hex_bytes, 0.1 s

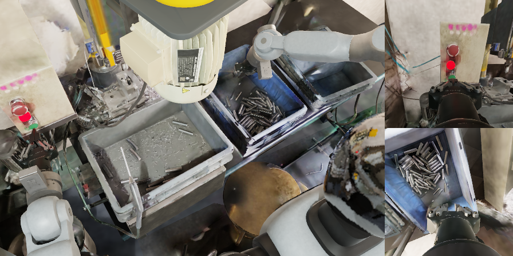R 177 1014 888, -25 91 33, -96 -19 -21, 23. L -435 772 483, -41 18 90, 91 0 41, 2. Camera 1031, 0 84 54, 100 0 0

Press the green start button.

800800800800800800C467C58097437F7800803D59
